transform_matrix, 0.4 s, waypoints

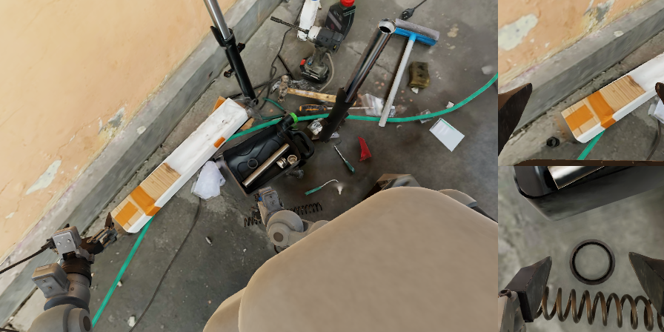R 273 -101 49, 41 -7 -91, -18 -98 -1, 69. L 413 329 380, 77 -22 -60, -26 -97 2, 101. Camera 111 51 1205, 25 -15 -96, -51 -86 0
right matrix: 0.892 -0.184 0.414 0.273 -0.169 -0.983 -0.072 -0.101 0.420 -0.006 -0.907 0.049; gripper: 0.069
left matrix: 0.580 -0.259 0.772 0.413 -0.139 -0.966 -0.219 0.329 0.803 0.020 -0.596 0.380; gripper: 0.101

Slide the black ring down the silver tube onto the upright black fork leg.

right matrix: 0.892 -0.178 0.415 0.269 -0.160 -0.984 -0.076 -0.104 0.422 0.001 -0.907 0.015
